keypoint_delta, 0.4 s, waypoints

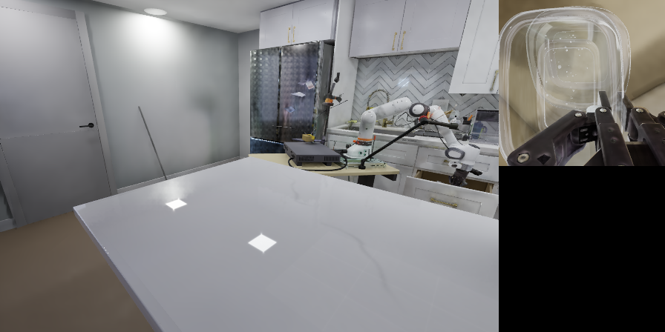R 1526 710 1625, -5 99 12, 14 13 -98, 14. Camera 404, 0 31 95, 100 0 0

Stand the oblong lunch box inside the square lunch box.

R488575506516503479513498505
